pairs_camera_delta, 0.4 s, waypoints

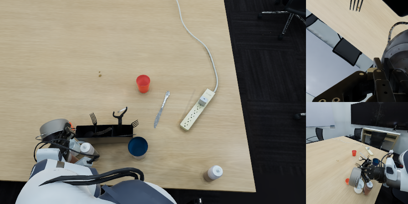R -340 99 819, -8 -63 77, -77 53 35, 8. Camera 986, 1 -46 -89

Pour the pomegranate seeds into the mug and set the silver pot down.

position x=+5 y=+7 z=-9 rotation rx=+6.7 ry=-3.3 rz=+1.4 grip=-8
